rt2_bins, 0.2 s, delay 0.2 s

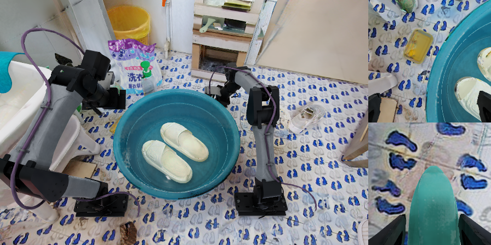R 493 -173 48, 6 44 -90, 100 -1 5, 50. L 278 258 298, 44 2 -90, 2 -100 -1, 90. Camera -193 2 855, 57 -2 -82, -1 -100 1

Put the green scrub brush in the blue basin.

0 128 128 129 128 128 128 116 128 128 128 128 128 128 0
